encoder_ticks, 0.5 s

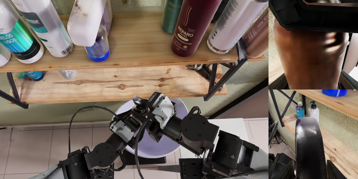R joints 63 44 39 -13 10 2, 166 29 267, 58 76 -31, 80 -61 1, 40. L joints -69 22 8 4 -29 -4, 164 30 184, 76 -63 -14, -64 -77 -1, 58. Camera 12 50 783, 38 -1 -93, -2 -100 0
2762,2544,2488,1899,2160,2074,40,1261,2294,2143,2094,1717,2001,58

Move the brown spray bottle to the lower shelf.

2765,2540,2488,1899,2163,2069,0,1261,2294,2143,2094,1719,2002,53
